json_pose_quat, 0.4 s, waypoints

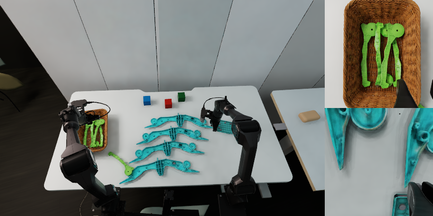R 405 -288 54, 2 -1 -100, 97 -26 2, 9. L 371 437 233, 35 4 -93, 10 -99 0, 31. Camera -147 49 1095, 56 -2 -83, -6 -100 -2
{"right": {"position": [0.405, -0.288, 0.054], "rotation": [0.007, 0.794, 0.608, 0.005], "gripper": 0.009}, "left": {"position": [0.371, 0.437, 0.233], "rotation": [0.012, -0.982, -0.050, -0.181], "gripper": 0.031}}

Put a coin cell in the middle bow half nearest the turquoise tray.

{"right": {"position": [0.395, -0.162, 0.063], "rotation": [0.002, 0.803, 0.597, 0.003], "gripper": 0.000}, "left": {"gripper": 0.032}}
